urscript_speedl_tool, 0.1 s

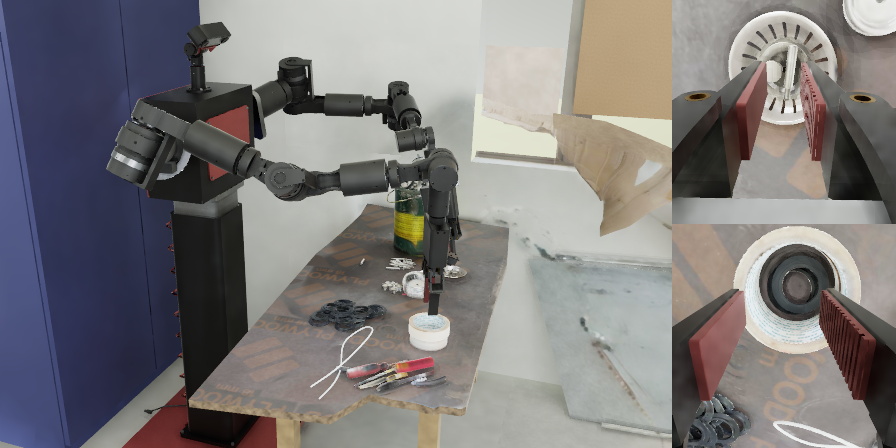R 224 749 1502, 0 99 11, 6 11 -99, 45. L 325 795 1881, 18 97 -16, -87 23 43, 21. Camera 849, 0 34 94, 100 0 0

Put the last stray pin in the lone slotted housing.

speedl(in_tool([0.000, 0.000, 0.000, 0.00, 0.00, 0.00]), a=5) # right
rq_move(118) # right
speedl(in_tool([0.007, -0.008, -0.009, 0.00, 0.00, 0.00]), a=5) # left
rq_move(184) # left
